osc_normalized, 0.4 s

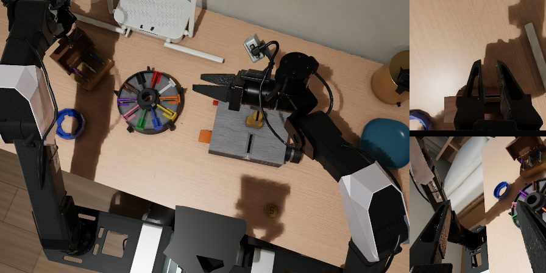R 353 79 258, 0 100 -9, 65 -7 -76, 64. L 453 475 138, 28 51 -82, 89 -46 2, 15. Camera 99 21 929, 22 5 -98, 21 -98 0

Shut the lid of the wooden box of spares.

[0.000, 0.000, 0.000, 0.000, 0.000, 0.000, -0.38, -0.038, -0.089, -0.063, 0.005, 0.007, 0.000, 0.67]
